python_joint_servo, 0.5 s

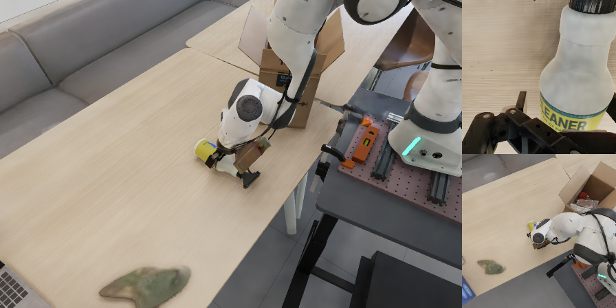R joints 32 51 -8 -110 -74 169 110, 540 256 36, 36 -14 -92, 18 98 -7, 84. Camera 161 834 848, 33 -57 -75, -86 -51 1
arm.servo_j([0.554, 0.896, -0.136, -1.925, -1.292, 2.942, 1.914])
arm.gripper.move(0.084)

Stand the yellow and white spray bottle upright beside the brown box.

arm.servo_j([0.549, 0.930, -0.135, -1.885, -1.299, 2.948, 1.915])
arm.gripper.move(0.044)
